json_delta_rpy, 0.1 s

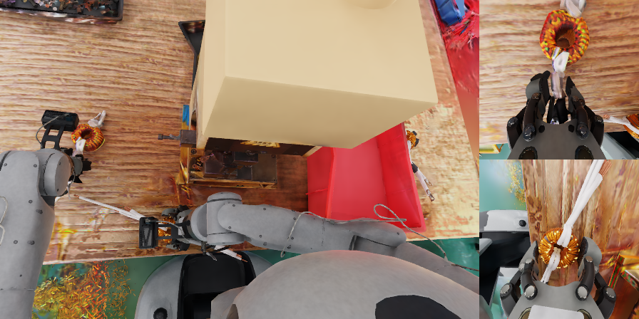R 193 192 19, -3 46 -89, 100 0 -3, 76. L 375 422 45, 34 -3 -94, -8 -100 0, 27. Camera 151 196 880, 26 -22 -94, -6 -97 22

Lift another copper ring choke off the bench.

{"right": {"grip": 0.29}, "left": {"rotation": {"roll": 0.0, "pitch": -0.2, "yaw": 0.0}, "grip": 0.00}}
